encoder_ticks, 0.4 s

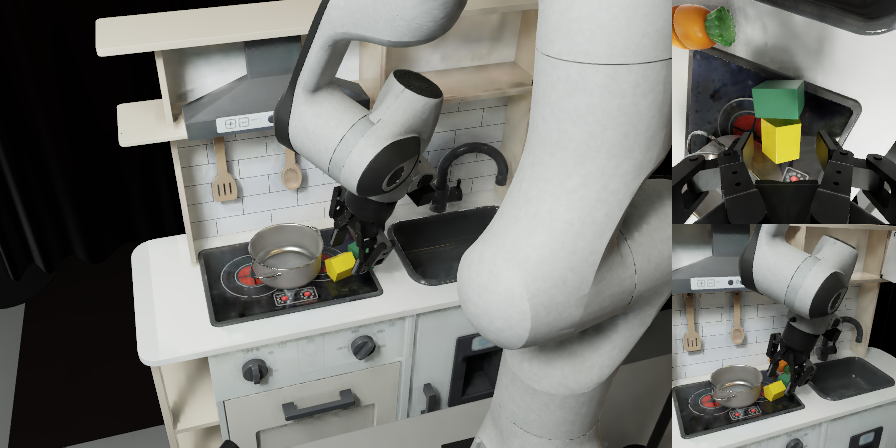R joints 14 9 8 -154 74 174 -26, 409 105 55, 21 21 -95, -92 -30 -26, 54. Camera -401 340 738, 78 -20 -60, -26 -97 -1
2202,2152,2139,301,2893,4027,1751,54

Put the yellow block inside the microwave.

2196,2180,2152,324,2952,4034,1695,54
